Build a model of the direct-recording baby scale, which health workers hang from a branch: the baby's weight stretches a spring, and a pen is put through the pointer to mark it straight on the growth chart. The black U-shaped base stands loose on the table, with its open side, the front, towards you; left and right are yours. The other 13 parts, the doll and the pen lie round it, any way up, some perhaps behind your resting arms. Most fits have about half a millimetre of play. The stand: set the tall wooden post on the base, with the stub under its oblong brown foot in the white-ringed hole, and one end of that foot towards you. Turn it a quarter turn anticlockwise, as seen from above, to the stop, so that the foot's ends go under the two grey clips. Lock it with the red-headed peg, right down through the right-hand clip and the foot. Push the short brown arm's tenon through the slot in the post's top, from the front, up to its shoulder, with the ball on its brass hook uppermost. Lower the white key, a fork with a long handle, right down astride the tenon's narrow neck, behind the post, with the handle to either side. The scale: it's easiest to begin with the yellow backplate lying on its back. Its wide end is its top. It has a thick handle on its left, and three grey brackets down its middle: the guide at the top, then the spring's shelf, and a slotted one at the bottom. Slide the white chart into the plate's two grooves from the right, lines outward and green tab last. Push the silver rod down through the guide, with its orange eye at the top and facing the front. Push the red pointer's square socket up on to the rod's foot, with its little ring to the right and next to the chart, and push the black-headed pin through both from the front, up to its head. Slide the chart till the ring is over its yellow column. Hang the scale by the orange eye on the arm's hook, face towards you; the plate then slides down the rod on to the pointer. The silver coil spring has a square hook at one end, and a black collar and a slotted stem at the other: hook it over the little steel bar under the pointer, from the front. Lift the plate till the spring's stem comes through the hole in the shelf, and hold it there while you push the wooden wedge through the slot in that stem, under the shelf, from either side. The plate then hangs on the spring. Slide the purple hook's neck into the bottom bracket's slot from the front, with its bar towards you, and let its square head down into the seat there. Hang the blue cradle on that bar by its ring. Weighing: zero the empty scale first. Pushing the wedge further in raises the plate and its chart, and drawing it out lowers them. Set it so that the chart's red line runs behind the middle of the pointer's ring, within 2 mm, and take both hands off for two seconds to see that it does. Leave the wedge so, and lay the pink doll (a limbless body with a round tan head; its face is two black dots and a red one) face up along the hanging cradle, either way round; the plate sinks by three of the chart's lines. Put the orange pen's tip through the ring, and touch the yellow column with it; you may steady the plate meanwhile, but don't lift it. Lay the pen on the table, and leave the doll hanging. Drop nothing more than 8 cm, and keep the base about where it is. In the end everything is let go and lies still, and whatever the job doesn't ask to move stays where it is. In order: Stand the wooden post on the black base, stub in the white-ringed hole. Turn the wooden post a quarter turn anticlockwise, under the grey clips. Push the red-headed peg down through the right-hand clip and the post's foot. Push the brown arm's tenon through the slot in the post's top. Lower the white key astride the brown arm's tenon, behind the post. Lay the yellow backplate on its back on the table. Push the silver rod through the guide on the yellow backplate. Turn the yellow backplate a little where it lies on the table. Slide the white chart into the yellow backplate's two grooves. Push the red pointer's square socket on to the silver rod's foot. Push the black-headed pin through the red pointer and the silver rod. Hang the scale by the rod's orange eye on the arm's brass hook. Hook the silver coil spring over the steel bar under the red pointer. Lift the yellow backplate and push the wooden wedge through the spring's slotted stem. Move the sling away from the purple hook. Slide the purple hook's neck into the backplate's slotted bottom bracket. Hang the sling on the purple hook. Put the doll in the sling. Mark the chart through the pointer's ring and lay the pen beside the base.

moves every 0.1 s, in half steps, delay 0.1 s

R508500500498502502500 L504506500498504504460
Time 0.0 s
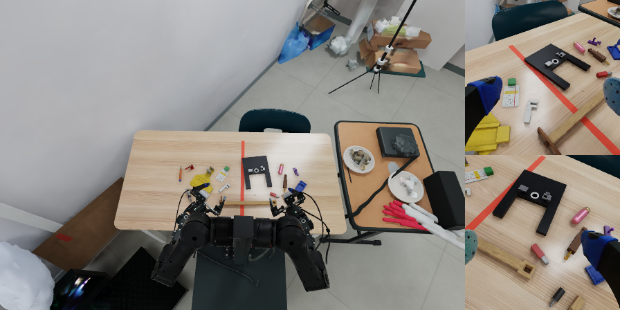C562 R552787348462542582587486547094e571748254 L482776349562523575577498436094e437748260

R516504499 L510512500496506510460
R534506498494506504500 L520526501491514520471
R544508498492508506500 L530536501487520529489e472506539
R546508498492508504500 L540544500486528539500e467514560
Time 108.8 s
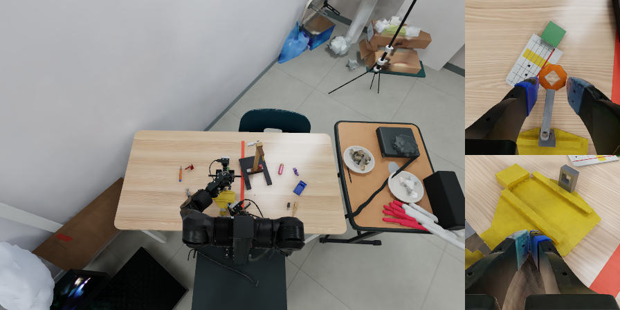C562 R490827347438539568573498569000e552769288 L490823387500588548600498504026e457761320

R506512496 L492534502498488500490
R506510498 L488524495500494500490
R506510498 L494510492
R504510496 L495506488
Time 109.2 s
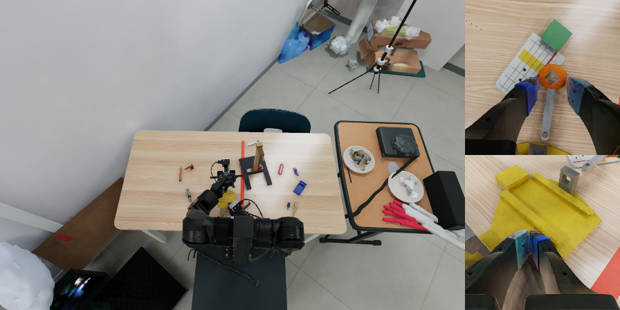C562 R490827347438539568573498569000e552769288 L489827386497588547600499507026e462763320

R506510498 L496498496
R504510498e504500508 L494496502
R504510498 L490498504
R506510494 L490498504
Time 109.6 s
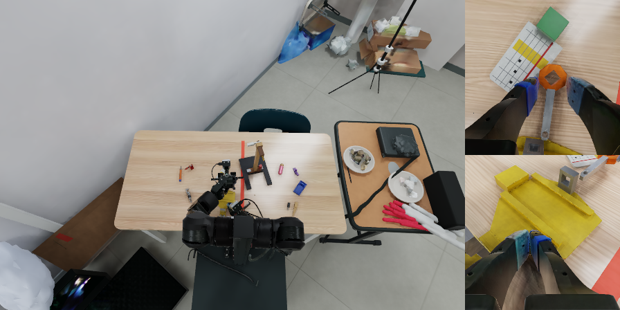C562 R490827348438539567573498569000e552769288 L490827385498588547600498507026e462763319

R508508494 L490498504
R508508496 L490498504
R506508496 L492498504
R506508494 L498498504
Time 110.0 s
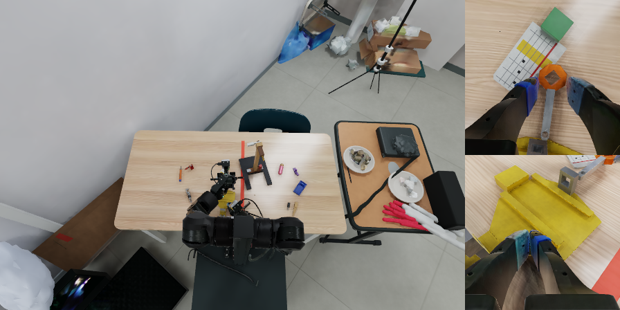C562 R490827348438539567573498569000e552769289 L489827385498588547600499507026e461763319

R506508496 L498498504
R506508496
R506508496 L498498500
R506508496 L496498496498502500490
R506508496 L496498492
R506508496 L496498490498504500490
R506508496 L502500490
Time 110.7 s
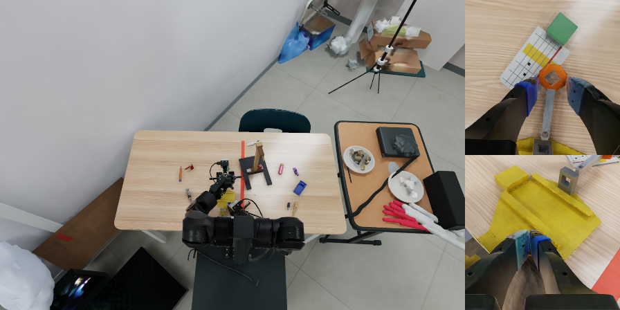C562 R490827348438540567573498569000e552769289 L488826385498588548600498507026e460763319

R506508496 L500504492
R506508496 L504504494
R506508496 L502504496
R506508496 L502504496
R506508496 L502504496
R506508496 L502502496
R506508496 L502502496
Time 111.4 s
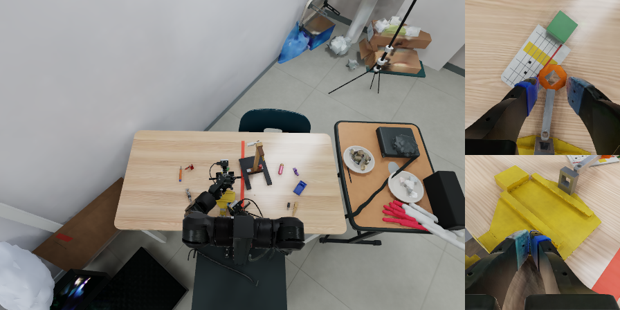C562 R490827348438540567573498569000e552769289 L488826385498588547600499506026e459763318

R506508496
R506508496
R506508496
R506508496 L500500496
R506508496 L502502492
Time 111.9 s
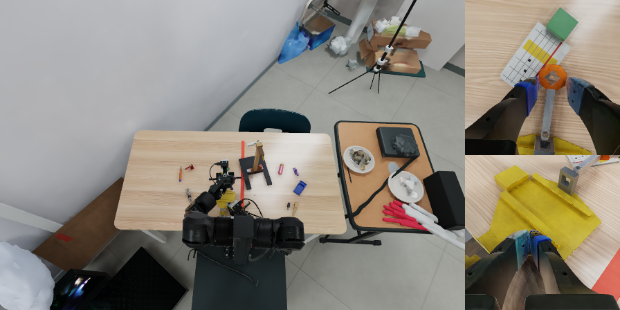C562 R490827348438540567573498569000e552769289 L488826384499588547600498506026e459763318

R506508496 L500500494
R506508496
R506508496
R506508496
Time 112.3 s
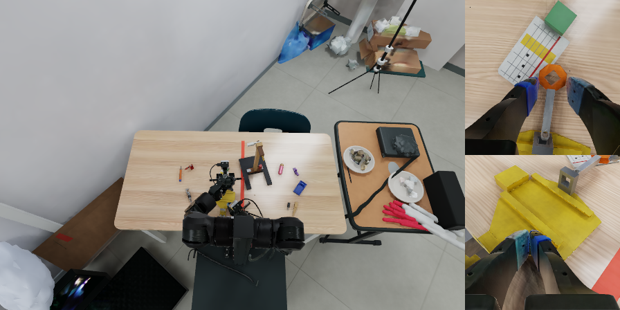C562 R490827348438540567573498569000e552769289 L488827383499588547600498506026e459763317

R506508496
R506508496
R506508496
R506508496
R506508496
R506508496 L500502498
R506508496 L500502496
R506508496 L500502494
R506508496 L500502494
R506508496 L500500496
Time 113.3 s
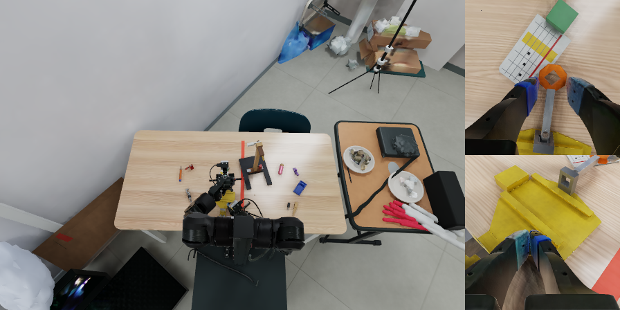C562 R490827348438540567573498569000e552769289 L488827383499588547600498506026e459764316

R506508496 L500500496e509508486
R506508496 L500500494e509510482
R506508496 L503504486
R506508496 L505504488
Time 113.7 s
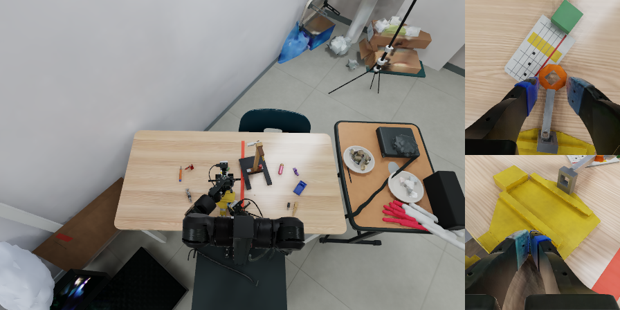C562 R490827348438539567573497569000e552769289 L487826382498588548600499506026e459765315

R506508496 L504504492
R506508496
R506508496
R506508496
R506508496
R506508496
R506508496
R506508496 L500500494
R506508496 L499500488
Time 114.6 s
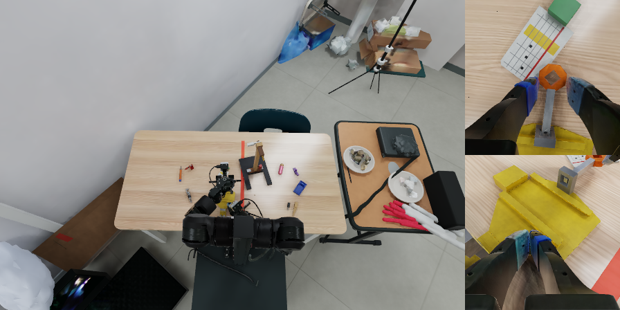C562 R490827348438539568573497569000e552769289 L488827380498588547600499506026e459765313

R506508496 L501500486
R506508496 L501500486
R506508496 L499500486e505510478
R506508496 L499500488e509510478
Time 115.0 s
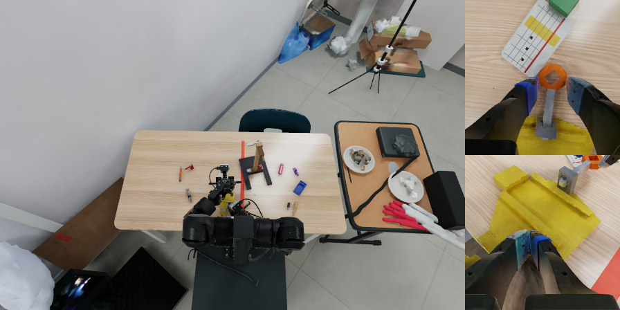C562 R490827348438539568573497569000e552769289 L487827378498588547600499505026e458766311

R506508496 L499502486
R506508496 L501500486
R506508496 L501500486
R504508496 L501500486
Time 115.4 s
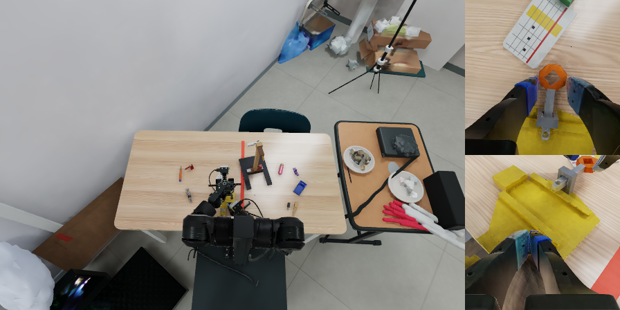C562 R490827348438539568573497569000e552769289 L487827375498588547600499506026e459768307

R504508496 L501500486e511508475
R506508496 L501500488e515510475
R506508496 L501500486
R504508496 L501500486
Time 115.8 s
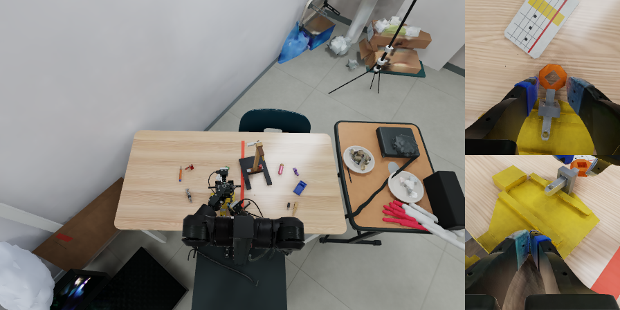C562 R490827348438539568573497569000e552769289 L487827372498588547600499506026e459769304

R504508496 L501500488
R504508496 L501500486
R504508496 L501500484e511506475
R504508496 L501500488e515506475
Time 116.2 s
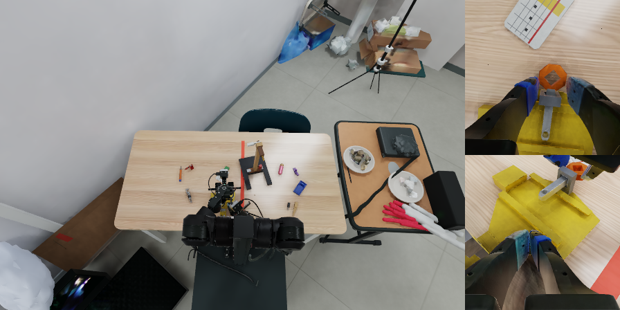C562 R490827348438539568573497569000e552769289 L487827370498588547600500505026e459769302

R504508496 L502500492
R504508496 L502500496
R504508496 L504500496
R504508496 L504502498
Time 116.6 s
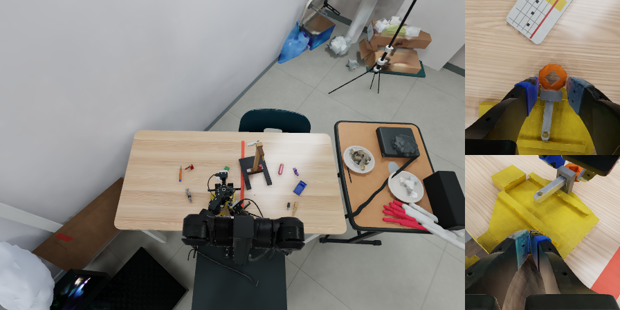C562 R490827348438539568573497569000e554769288 L487827369498588548600499505026e461770299

R504508496 L504502498
R504508496
R504508496
R504508496
R517482487 L502500498500500500516
R531458477 L502500498500500500516
R529436477 L498500502502500500513
R524424499508504510500 L498472492
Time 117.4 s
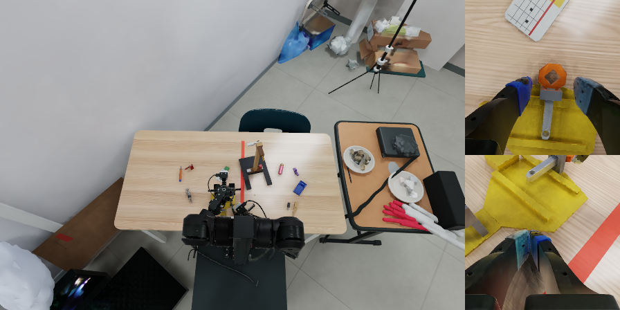C562 R499824342441547566573496568000e562766283 L487826368499589546600498506040e460770298

R535430512509508512500 L499446480
R549442516506510508500 L497434482e497502470
R551444516506508508500 L498454462504504502518e504504448
R549442516506508510500 L499476440502504498518
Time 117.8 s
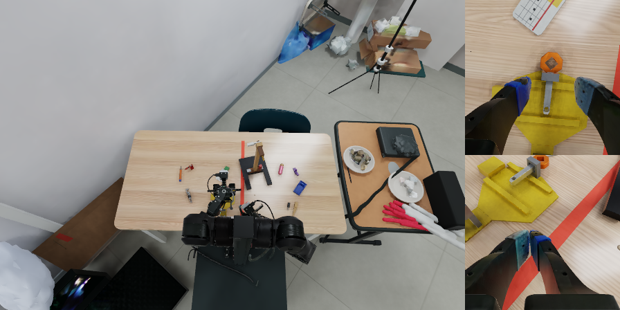C562 R509818343445547569577497564000e571762279 L487817364498588548600500505048e459770293

R549444514506508508500 L499488430500506498510
R547444512506508508500 L495486432502506502500e497490426
R549444514506508508500 L495486432502506502500e506486420
R549446514508508508500 L499488430500504498500
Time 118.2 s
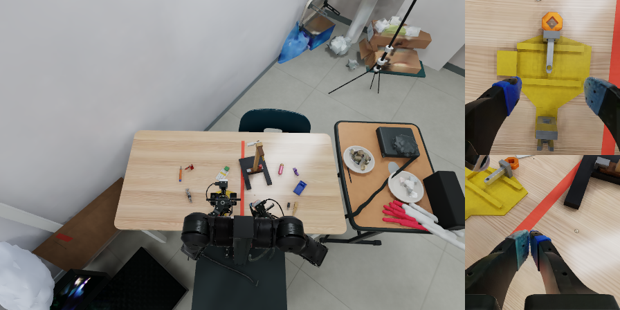C562 R523812343450548572581497559000e580755276 L487815349501588547600499500058e457768279

R549444514508508508500e529466483 L495486434504504500500
R549444514506508508500 L493486434504506502500
R549446516508508506500 L495488432502506502500e503462426
R549446516508508506500 L496500466e518478451
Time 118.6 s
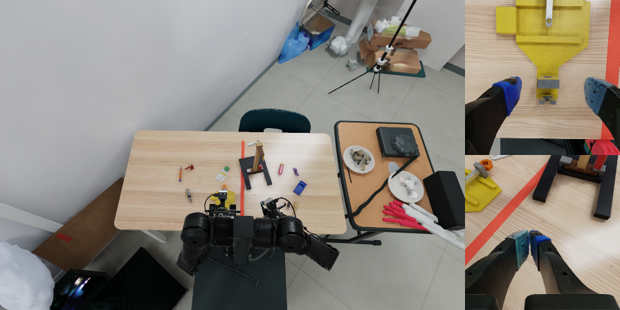C562 R536805344455548575585496553000e587746274 L486813335502588548600500496058e456764267

R549446514506508508500 L500516492
R549446514508506508500 L497518512
R547448512508506506500 L498512508
R549450512506508506500 L498502508
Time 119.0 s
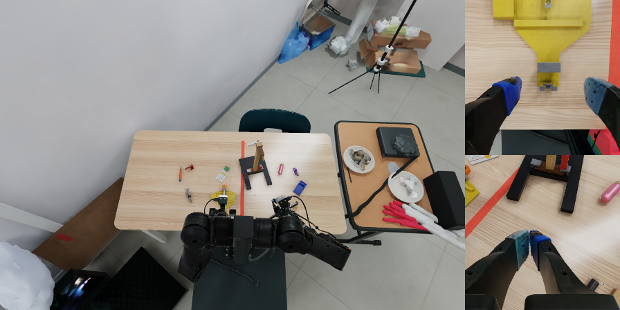C562 R549799345460549578588496547000e593736274 L486816333502588547600500496058e458761263

R543450512508506506500 L500498506
R521462511508502506500 L500498508
R510466510506502508500 L500498508
R512466507506504508500 L498496506
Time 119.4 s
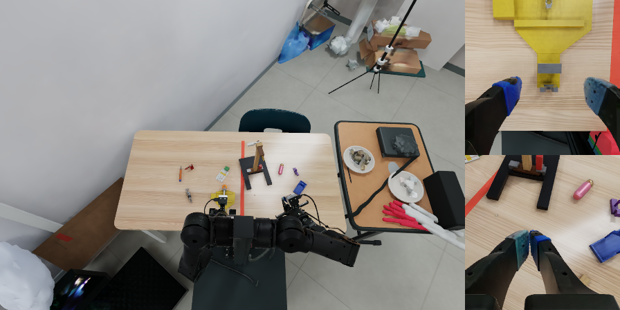C562 R559794346464549579590496543000e597726277 L486816334502588548600500496058e458762263

R514466509508502506500 L498498504
R506470510508502508500 Le510500496
R504474510508502506500 Le510498496
R502476508506500506500
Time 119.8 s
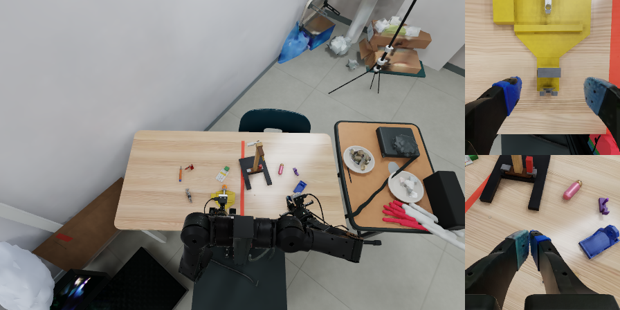C562 R563791346466549580591496541000e598722279 L486815335502587548600499496058e459762263

R500476508506500508500
R500476508506502508500e502490504
R500480506506502506500
R498478508508500506500
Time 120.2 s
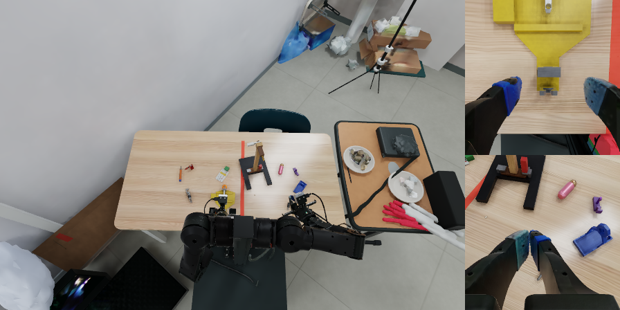C562 R566790346467549580591496540000e599719281 L486816334502588548600500496058e459762263

R494480508508500506500
R490484508506500506500
R488484507506500508500
R488484509506500508500
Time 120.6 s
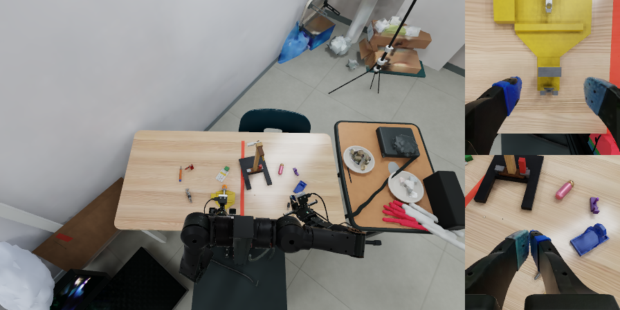C562 R566790346467549580591496540000e599718282 L486816334502588548600500496058e459762263

R488484509506500508500
R488484509508500506500
R490488506506500504500
R492492502
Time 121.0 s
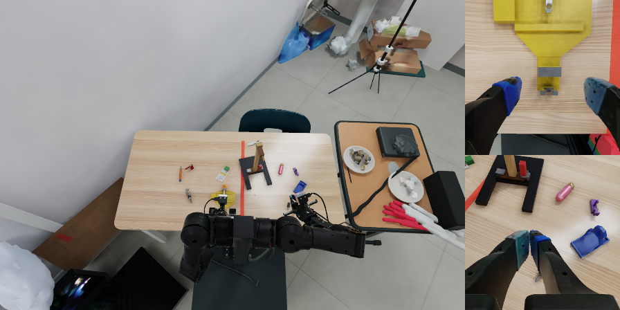C562 R566789347466547581592497540000e599718282 L486816334502588548600500496058e459762263

R496494502
hold
hold
hold
